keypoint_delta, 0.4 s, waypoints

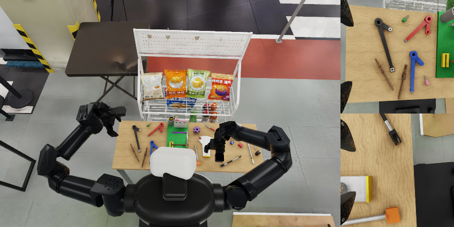R 294 1301 455, 0 100 -4, -100 0 7, 69. L -297 1123 541, 26 96 -1, -3 0 -100, 94. Camera 1347, 1 86 50, 100 -1 0

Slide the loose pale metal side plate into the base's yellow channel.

R464500506495500503504500499 L500500500
